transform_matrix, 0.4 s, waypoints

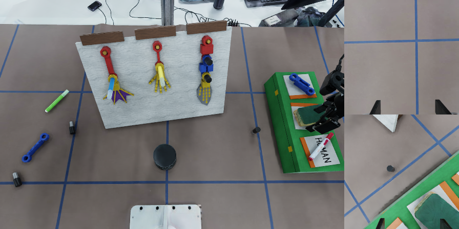R 399 -511 181, -6 15 -99, 78 -61 -14, 88. L 462 826 214, 4 10 -99, -1 -100 -10, 88. Camera 199 -14 797, 34 -2 -94, -1 -100 2
right matrix: 0.626 0.777 -0.063 0.399 0.775 -0.613 0.152 -0.511 0.080 -0.144 -0.986 0.181; gripper: 0.088
left matrix: 0.999 -0.007 0.040 0.462 -0.011 -0.995 0.095 0.826 0.039 -0.096 -0.995 0.214; gripper: 0.088

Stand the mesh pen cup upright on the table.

right matrix: 0.204 0.971 -0.123 0.371 0.935 -0.157 0.318 -0.344 0.289 -0.180 -0.940 0.160
